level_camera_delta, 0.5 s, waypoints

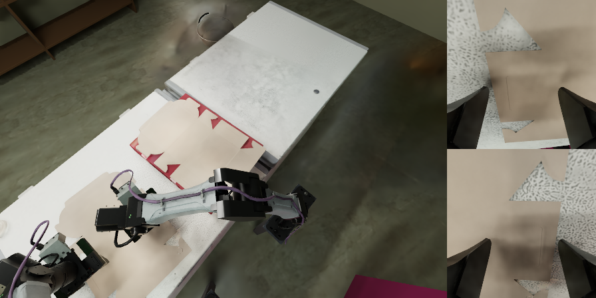R -244 752 87, -30 93 22, 73 7 68, 83. L -403 754 -64, -8 98 20, 73 -8 68, 85. Camera 777, 0 91 42, 100 0 0

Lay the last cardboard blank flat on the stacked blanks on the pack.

R504510498500500499501 L501508499499500499501
